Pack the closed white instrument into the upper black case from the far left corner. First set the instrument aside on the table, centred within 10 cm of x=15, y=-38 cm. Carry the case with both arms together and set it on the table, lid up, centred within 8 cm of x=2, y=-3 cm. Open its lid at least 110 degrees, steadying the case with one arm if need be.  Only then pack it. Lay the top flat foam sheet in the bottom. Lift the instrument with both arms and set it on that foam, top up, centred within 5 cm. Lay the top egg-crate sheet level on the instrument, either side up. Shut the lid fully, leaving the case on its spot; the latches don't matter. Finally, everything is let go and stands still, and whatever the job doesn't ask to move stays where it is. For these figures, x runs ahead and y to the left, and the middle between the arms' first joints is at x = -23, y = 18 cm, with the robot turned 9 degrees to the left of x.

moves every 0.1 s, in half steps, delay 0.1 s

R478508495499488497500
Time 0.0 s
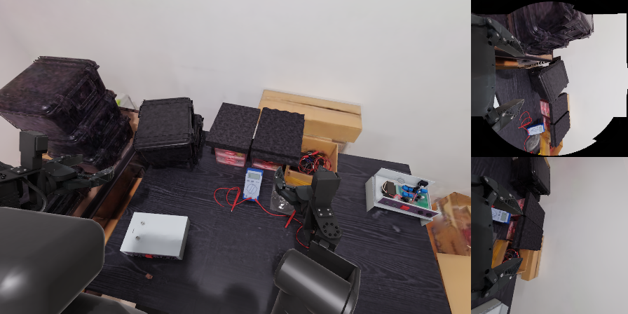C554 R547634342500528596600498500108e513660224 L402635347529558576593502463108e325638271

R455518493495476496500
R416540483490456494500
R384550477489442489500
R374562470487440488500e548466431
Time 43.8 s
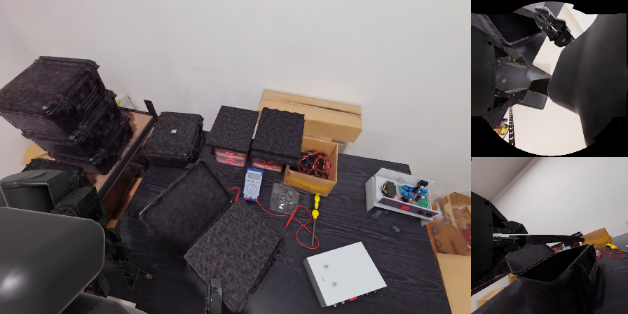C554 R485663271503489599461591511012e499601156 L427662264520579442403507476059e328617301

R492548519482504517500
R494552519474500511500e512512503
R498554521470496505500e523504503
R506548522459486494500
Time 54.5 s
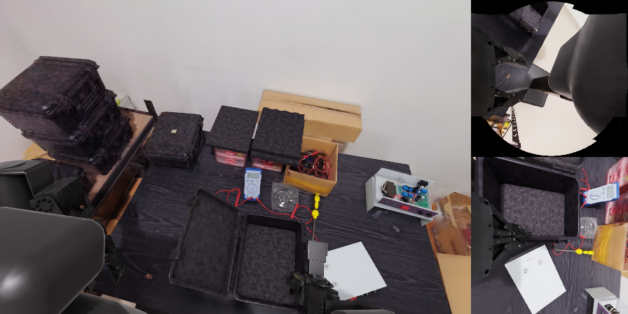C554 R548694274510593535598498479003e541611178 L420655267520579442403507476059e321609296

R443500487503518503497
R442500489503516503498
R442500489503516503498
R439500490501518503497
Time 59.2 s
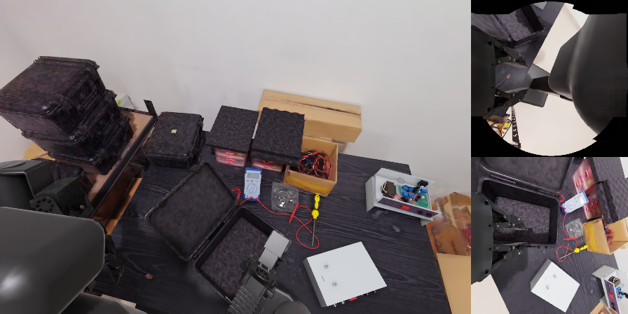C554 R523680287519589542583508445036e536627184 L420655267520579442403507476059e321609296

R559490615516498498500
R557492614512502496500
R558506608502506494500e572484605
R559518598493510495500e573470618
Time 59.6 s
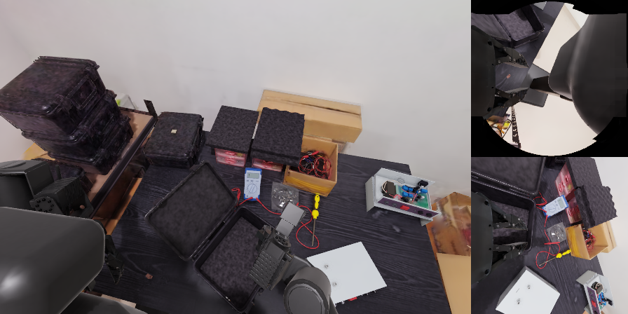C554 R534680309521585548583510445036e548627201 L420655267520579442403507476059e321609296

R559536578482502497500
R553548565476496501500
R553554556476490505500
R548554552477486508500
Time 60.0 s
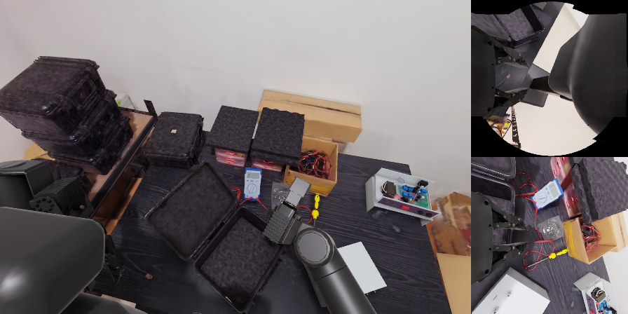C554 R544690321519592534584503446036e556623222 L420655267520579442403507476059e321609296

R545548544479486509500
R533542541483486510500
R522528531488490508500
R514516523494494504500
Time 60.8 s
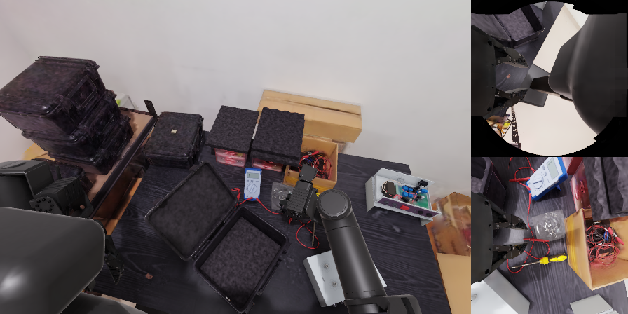C554 R552700329510597522590501456036e555625240 L420655267520579442403507476059e321609296

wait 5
R503512497500504500500
R504522495500506500500
R511548489498510499494
R514564486498514499494
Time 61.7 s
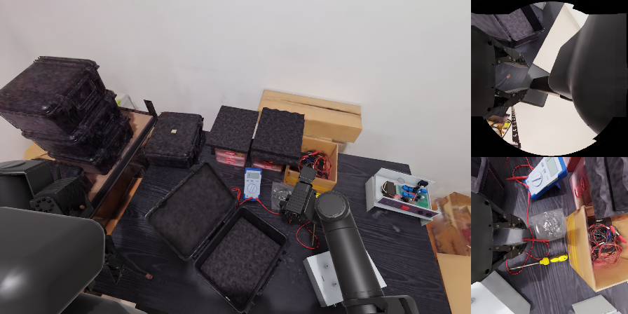C554 R553704329511597522588501453035e554627239 L420655267520579442403507476059e321609296

R510558487497512501491
R502546490497506501494
R502530496498502499494
R500522496
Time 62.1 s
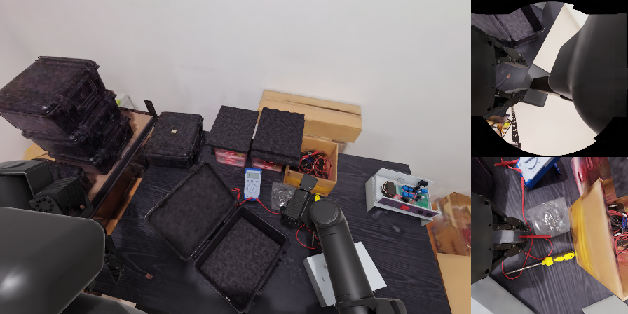C554 R555713327512597520586500448026e553630239 L420655267520579442403507476059e321609296

R501512498500502500484
R501504498500502500486
R501502498500500500489
hold
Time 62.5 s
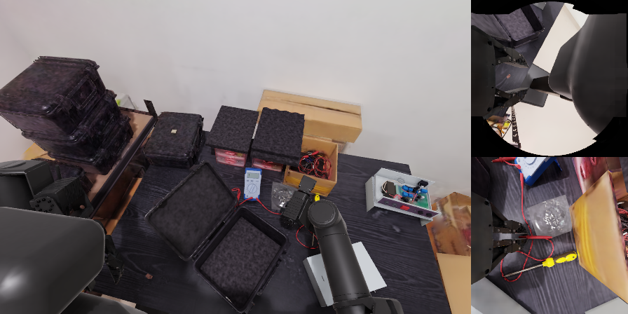C554 R554715327512597520585500448012e552631239 L420655267520579442403507476059e321609296

hold
R502502496
hold
hold
R501502498500500500489
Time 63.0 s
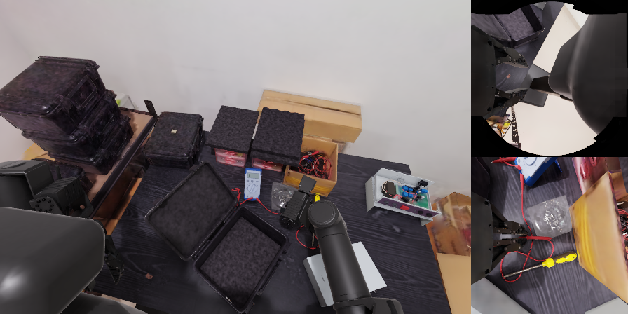C554 R554715328512597521585500448011e552631239 L420655267520579442403507476059e321609296

R501502498500500500489
R501502498500500500493
R501500498500500500493
R501500498500500500493
R501502498
hold
R499500497
R496498494
R489498489498502499493
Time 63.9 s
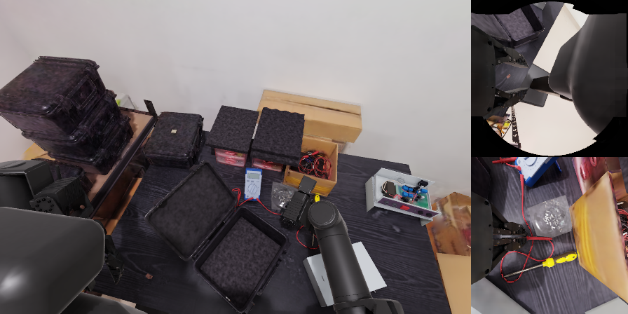C554 R554715327512597521585501448007e552631238 L420655267520579442403507476059e321609296

R485498485500504500493
R482500486502506501493
R482500486500508500493
R486500492
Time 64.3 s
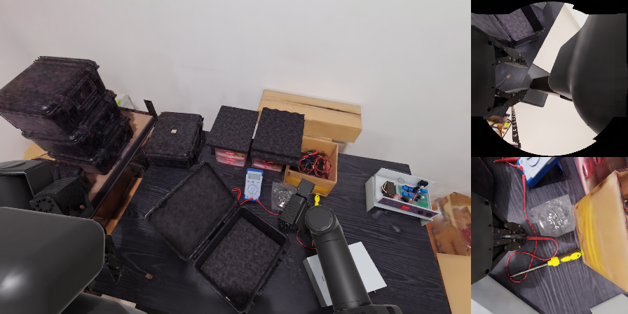C554 R552715324514597520583499444007e552631235 L420655267520579442403507476059e321609296

R489500495
R490500498
R491500501
R493500501
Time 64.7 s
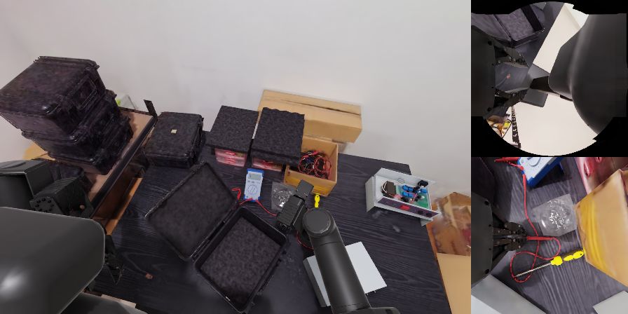C554 R551715323514597520583499444007e552632234 L420655267520579442403507476059e321609296

R495500502
R495500502
R495500502
R495500502
R496500500
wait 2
R497498501499500502506
hold
R502496501500500500514
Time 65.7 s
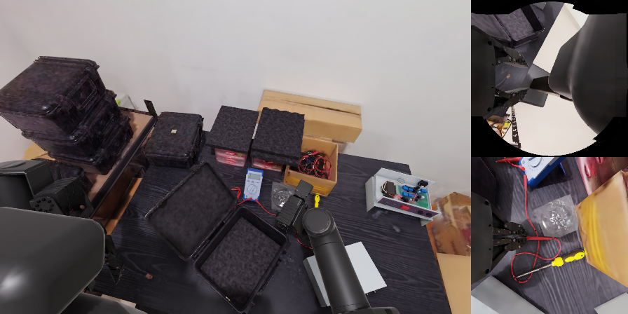C554 R550715323513597519583500444008e552632234 L420655267520579442403507476059e321609296

R504494502
R504482502501502498506
R504470502
R509444504503500499505
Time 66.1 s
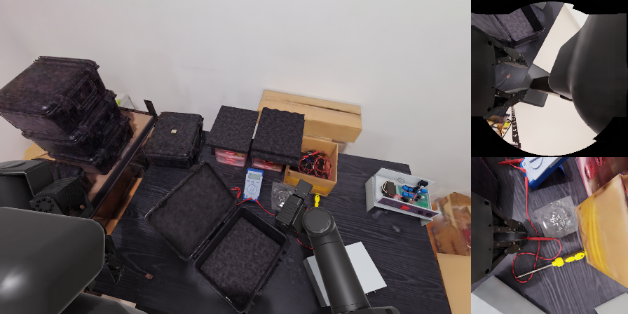C554 R549712323513597519582500443017e553631234 L420655267520579442403507476059e321609296

R513424505502500501506
R520402510501500498514
R522388515501500498511
R538402502513508512511
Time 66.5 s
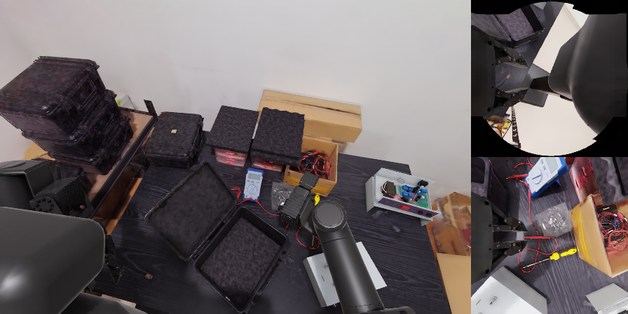C554 R551696323512598518582500443029e557623231 L420655267520579442403507476059e321609296

R555424486523518522506e546396430
R567460467518518518508e539394421
R561484462514510512506
R550502458515508511509
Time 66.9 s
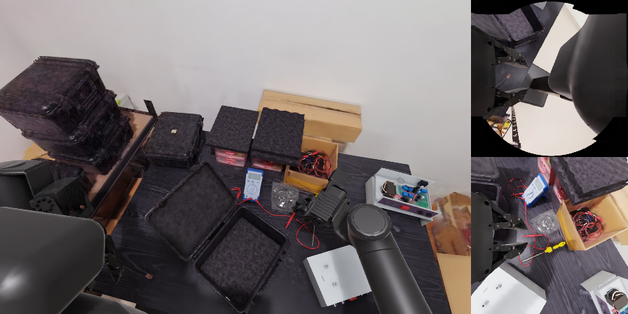C554 R560685321499594534575523438038e561612221 L420655267520579442403507476059e321609296

R553508455518508509506
R551514443524512510509
R561510436529518508507
R563502420538526507505
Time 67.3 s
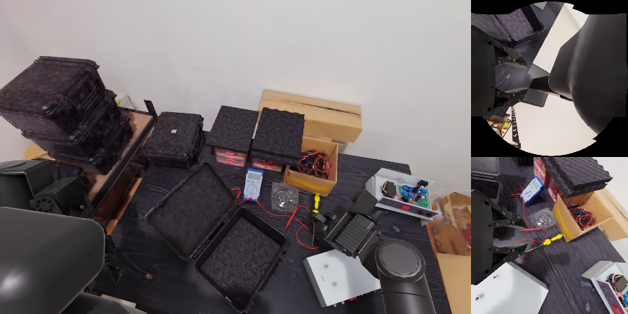C554 R570687312497587549569537438047e552620204 L420655267520579442403507476059e321609296

R567494409543532505500
R564492401542538504500
R559484403539538501500
R542484429528530501500
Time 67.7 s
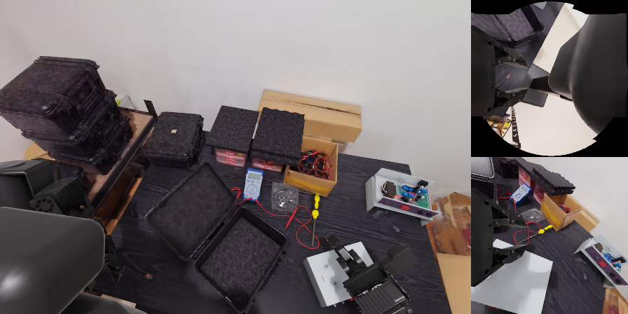C554 R582685294509568572554558439049e533633187 L420655267520579442403507476059e321609296

R529488449517520500500
R515490480509508499500
R507496492
R504496502
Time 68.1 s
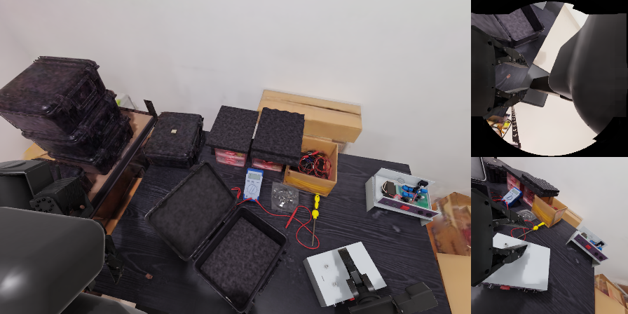C554 R585684288514563576548563439049e523636181 L420655267520579442403507476059e321610297

R504496502
R504496502
R504496502
R504496502
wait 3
R517504505 L506502500501500503500
R536510508 L513506499503500503500
R569522517 L527512498507500505500
R592532524 L536518495508500507500
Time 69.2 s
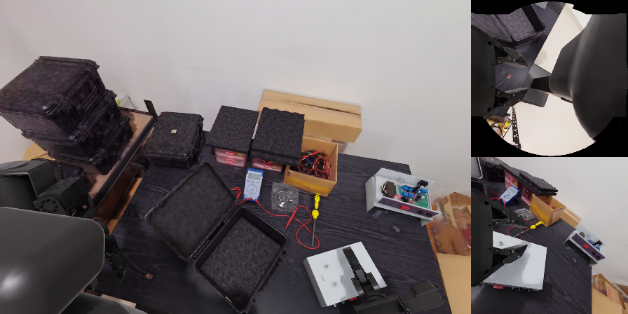C554 R593686289515563576549563439049e529635185 L422657267518581444403505475059e326613301

R603534527501500498500 L548520494508500507500
R603536527 L552520493508500507500
R598540525 L553520491508500507500
R592542524 L551520491506500507500e583510551
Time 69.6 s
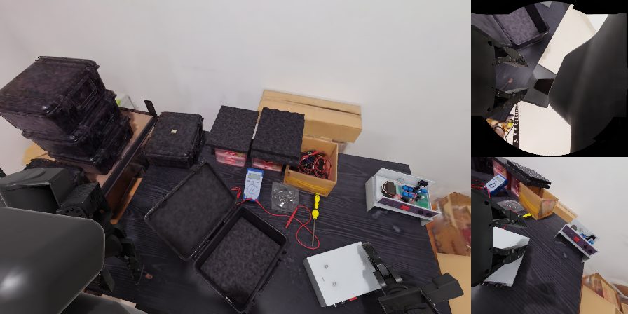C554 R611692294515562577550562440049e540632194 L431661267515584448403501474059e338619309

R564556518e541496569 L551520491504498506500e579504545
R541568510e522508563 L552520495505496504500
R512562507 L555518492501496503500
R500546504 L554518490499494502500
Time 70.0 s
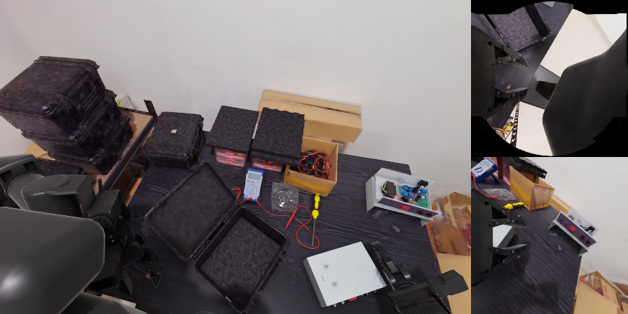C554 R623704297516562577549562439049e548631206 L443665265513586451404498472059e356622318

R484526498 L556518490498492499500
R473516493 L553516487498494499500
R463508489 L554516485494492498500e549516503
R461508490499496502500 L554514483493490495500
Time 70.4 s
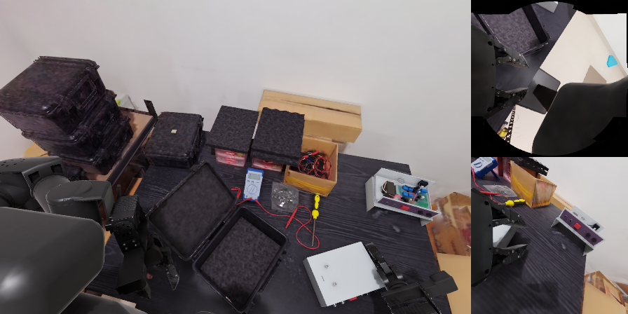C554 R620707297516562577550562439049e547633206 L453668264516586451406499467059e366626319

R443508487498488504500 L552514483493490495500
R424510484497480507500 L554514479492490493500
R413516475496478509500 L554514479491488490500
R416518468494482509500 L555512477492486488500
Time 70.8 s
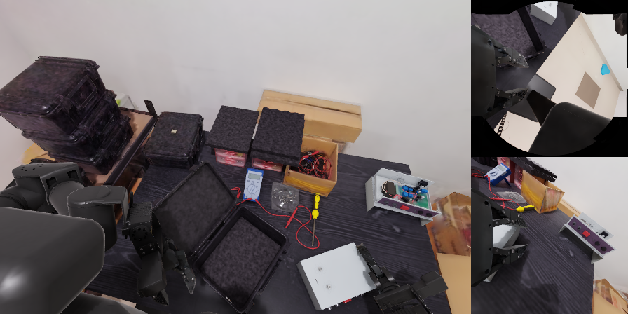C554 R608706295506562578554564445049e543633199 L465671260525582448409502459059e373632317

R418518462494486509500 L555510477491486485500
R418516458494486510500 L554510474491488485500
R422516453494490510500 L551512475491486485500e506532474
R425514452493492508500 L553512472492488484500e504530474
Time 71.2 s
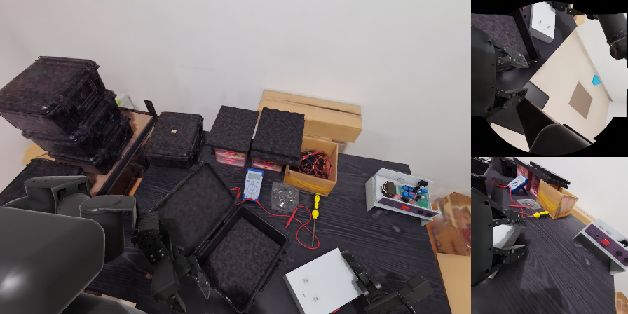C554 R594707290496563577556565449049e539632192 L477673256539576448414510449059e374639311

R427514446493496508500 L548516472494488483500
R428514445494498509500e451506456 L551516471495488481500
R434514445494500509500e449508460 L548518468497490481500
R439512449494502509500 L547520470499492480500
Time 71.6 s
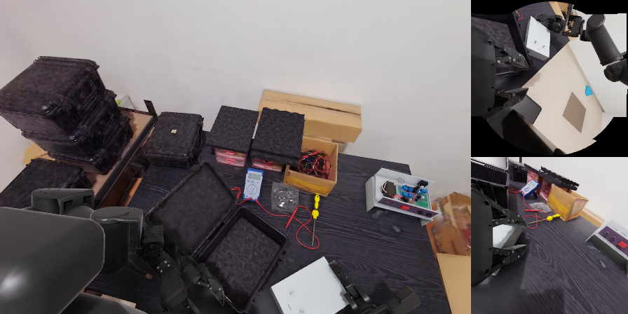C554 R581708281492565575554566448049e532632184 L487676252554568450421520442059e375645305

R447510455495504507500 L547520470501492481500
R455510458495504507500 L546522471503492482500
R470498468496502505500 L547524470506496481500e511514483
R482486475496502505500 L544528471508496480500e514510486
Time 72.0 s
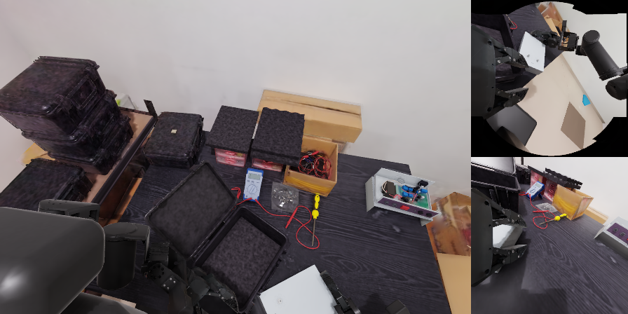C554 R574708274492566574551567446049e525631178 L497679247566560455428533439059e376650300

R500468489500496500500 L543530474512498481500
R510460497504490495500 L543530474514498482500
R503470493510474487508 L545530475515500480500
R485486483514460482508 L541532474516502481500
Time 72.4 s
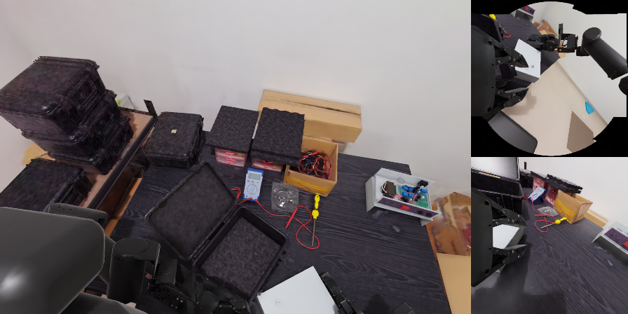C554 R574701274488563576558567453051e526627176 L507684244576554463436550441059e380652297

R476496475515456480512 L542536476518502482500
R472498473515456480508 L543534474520504482500
R473500472515458480511 L537534478519504486500
R476502473515458480508 L534532481519504486500
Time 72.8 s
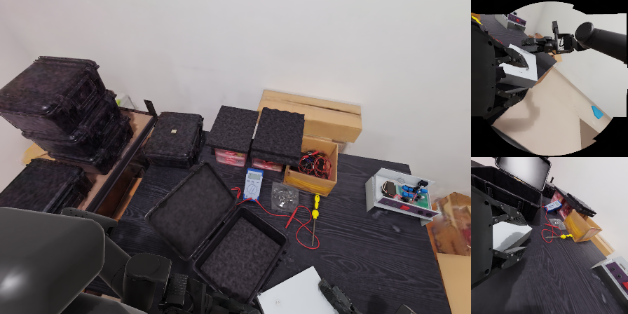C554 R570699270473557578578560484063e528622174 L516691240582548469442565451059e386653295

R478502474514460482510 L530528484518504488500
R479502476512464481507 L526526485515506489500
R484502481510472487508e498506504 L521518487512504492500e512512477
R487502484508476490505 L516516493511502494500e504514474
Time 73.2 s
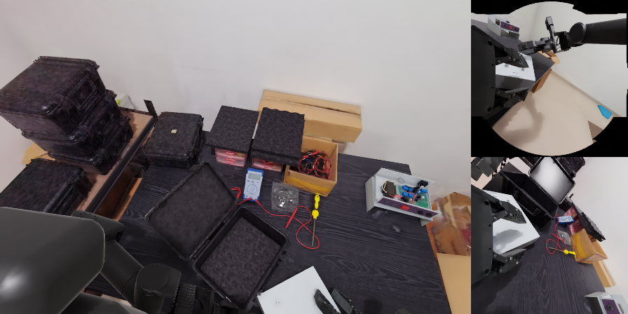C554 R566698266461554575586550509072e530620173 L521695239585545472447574459059e390654293

R495500491507486492500 L511508489506502496500
R496502494504492495500 L509504493
R497502497 L504500495
R499502497 Le496506490
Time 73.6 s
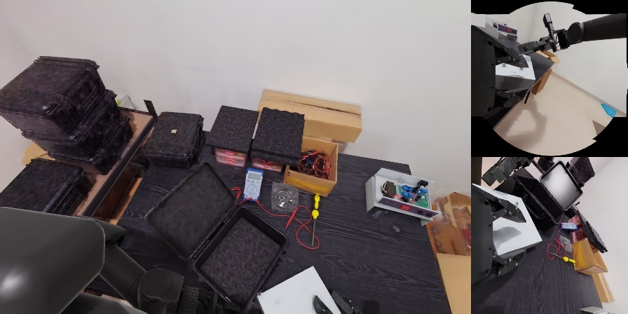C554 R565698265457552573587545519076e530621174 L523697238585545473448577463059e391655290

Le496506490
hold
hold
hold
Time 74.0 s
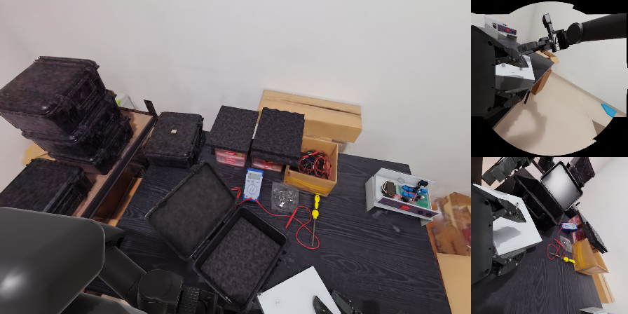C554 R565698265456552573587545519076e530621174 L523697237585544472448577463059e391656289

R497504503 L501500503503498499500
R496504509 L501500507503496497500
R494508521497502501500 L504500512508494497500
R490510530 L502502520512490496500
R482504527 L504500521513488495500e487514473
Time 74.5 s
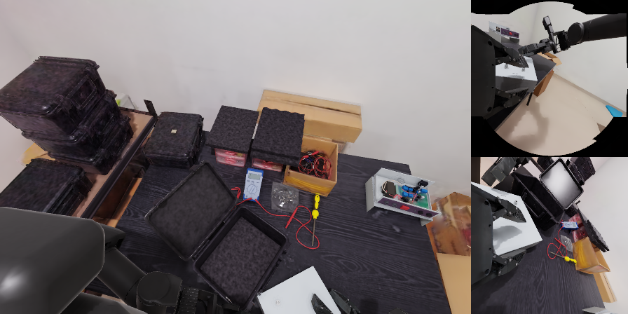C554 R564700268457553573587546518076e530622175 L523698241587544479451580465059e390657288

R481502516 L503498519514490493500e487516469
R481500503 L501504520510490496500
R483500495 L502504522510490497500
R488502493 L507504514505494498500
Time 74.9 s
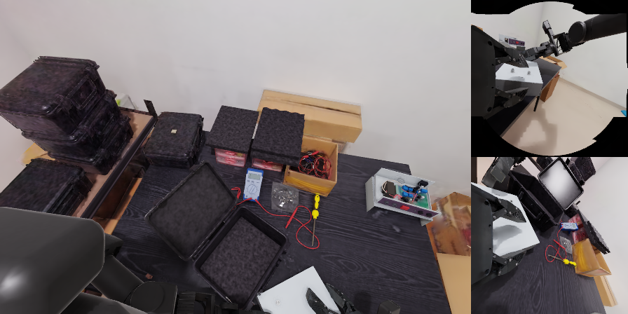C554 R561700270457553573587546518076e529622174 L524697245590542489457585469059e389658284

R490502494 L513504505
R480504490498500504500 L518496514501498498500e502506484
R471508486498498506500 L521486524502496494500e502506484
R467510485495498507500 L520484525502494494500
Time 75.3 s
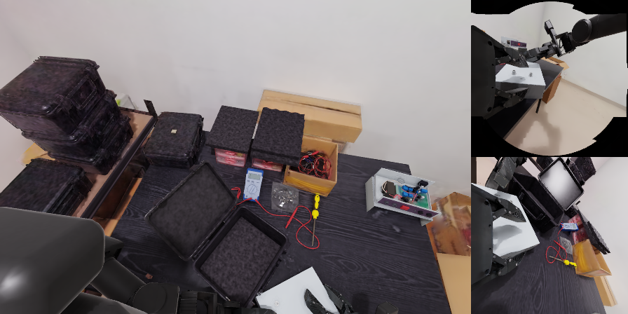C554 R560700269457553573587545518077e528622174 L526698246590542490457585469059e390659283

R463512485494496509500 L521480534504494495500
R468504483496496509500 L522474531505494493500
R473498482498496510500 L525466528505494493500e506502490
R480482481498496510500 L530452523505494493506e512504487
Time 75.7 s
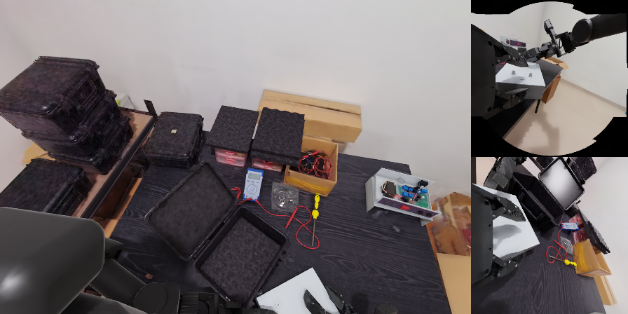C554 R560699268458554573588545517080e528621173 L527698245590542489456585470063e390659281

R484468481499496508508 L535436521504494491500
R488448482500496506500 L537410520498498488500
R487434484497496507500 L536390519492502488500
R483420489497494507500 L531376525490504487500
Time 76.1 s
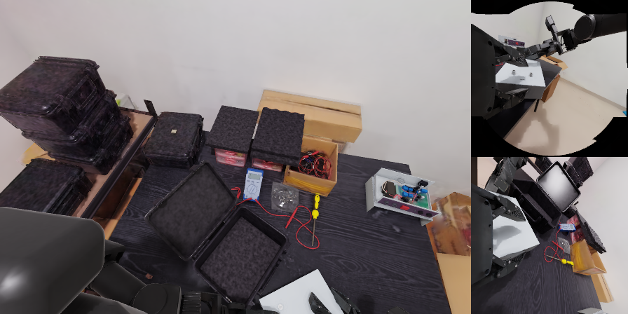C554 R562690266458553573587546516081e527617170 L529690244589543485454583467063e392659281

R477410493498494506500e489466478 L525370530490506487500
R473412498498494506500e486470481 L521376532492504488500
R475418498500496506500 L520384536494502489500
R473442498500494506500 L519412534496500490500
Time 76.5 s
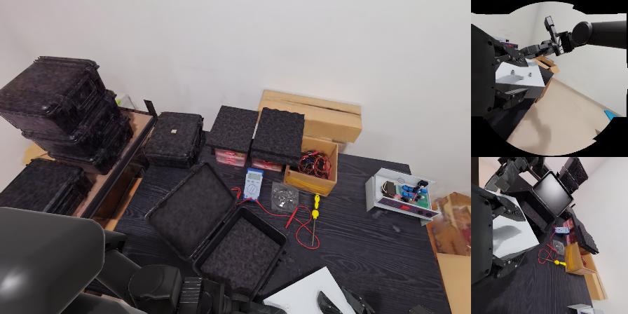C554 R563673266458555573588546516082e526611167 L530673244588541475452579463063e393657286

R474462496500494506500 L519430532497498490500
R472482495499494508500 L518454531501496492500
R471492497499496508500 L518462531504494491500
R471498497499496508500 L517468528504492491500
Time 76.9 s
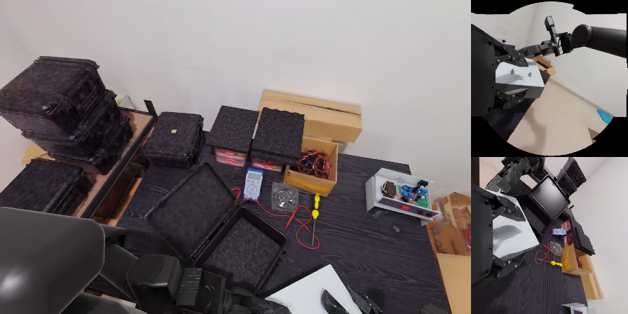C554 R563669266459555572588545516082e526608166 L530668244587540471451579462063e394656287

R471498497501494509500 L518470529504492491500
R473498498501494509500 L518470531504492491500
R473498498501494509500 L518470531504492491500
R470500499499496508500 L518472531504492491500
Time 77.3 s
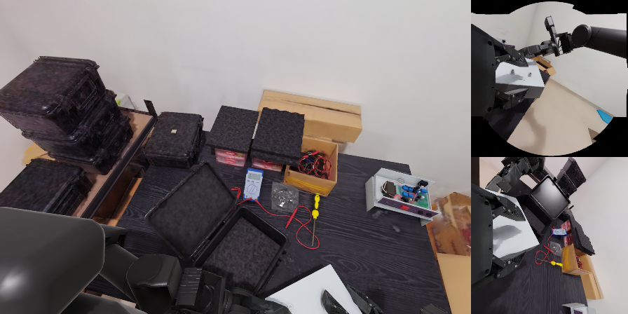C554 R563669266458555572588545516082e526608166 L530667244587540471451579462063e394656287

R470500499499496508500 L518472531504492491500
R462498513499492508500 L508470540503492493500
R455496527499490508500 L497470550503492497500
R428494559499484508500 L480470576503488503500
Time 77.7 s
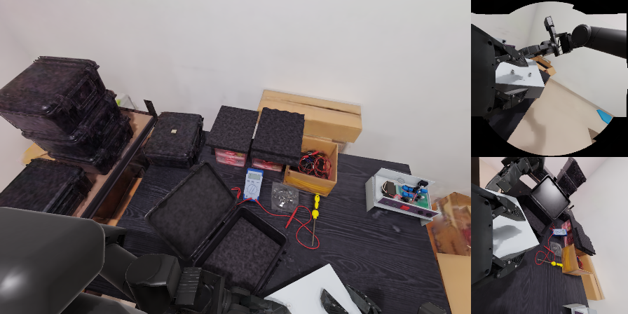C554 R562669267458556572588545516082e527608167 L529667245587540471451578462063e393656288

R411492580500480506500 L468472595501486507500
R398488590500476506500 L463472602501486509500
R398486590500476506500 L464470604501488509500
R394488586498474506500 L463470602501486509500
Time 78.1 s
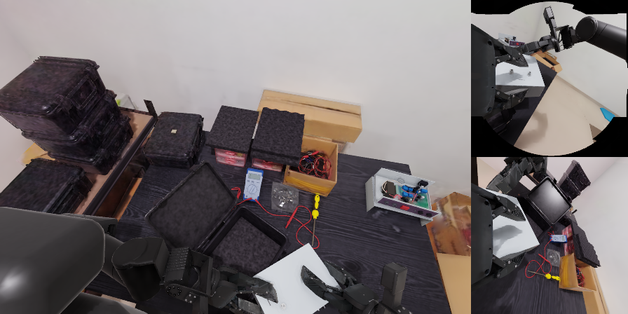C554 R548668285450557566585546525082e536611174 L518666259582550474443571458063e385654294

R391488581498474506500 L460472603501484509500
R385492570497472507500e549526565 L456476592499482508500e463474539
R379494563497470507500e549524570 L451478588500480511500e463472539
R370494555498468506500 L448482580500480511500
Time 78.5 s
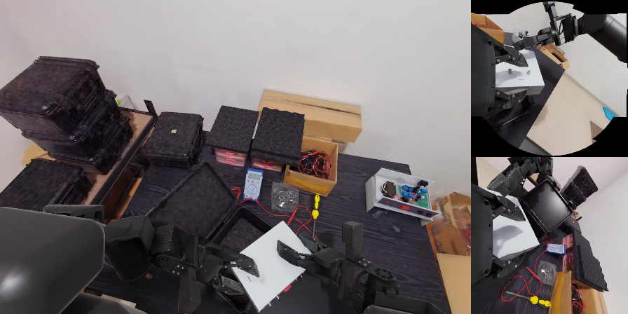C554 R534668299443558558582546534082e545613184 L508666270578558477439562451063e378651298

R365496544496468505500 L445482571498480510500
R363502535493468506500 L442488567498478510500
R363502528493466506500 L442488567498476510500
R390520516495472507500 L461506560500480506500e464486509
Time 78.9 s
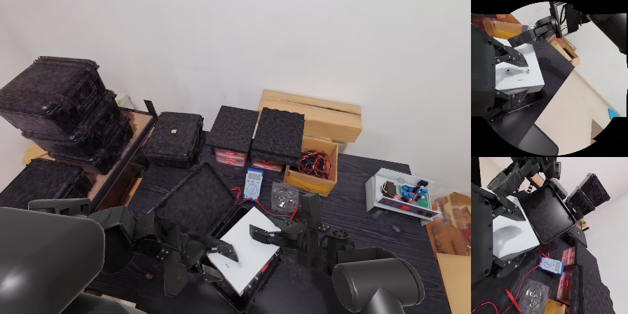C554 R511668313434560546575545549082e555612200 L493668279571568481436549441063e370648301

R419540502495480507500e521492554 L480522554502484501500e466490503
R451566487493490506500e506508528 L497542549507488499500
R465572479493494506500 L509556542509490495500
R472564473493494506500 L509552541508492497500
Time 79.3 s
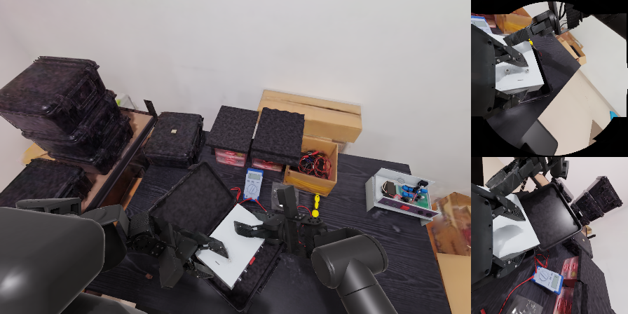C554 R505679316432560542572544553082e560611210 L489677280569569481437546438063e364647300

R471546475493494508500 L509536542508492497500
R473532476494494509500 L510518543509492495500
R471526475494494509500 L511514541509490493500
R470518477494494509500 L511504541509490493500
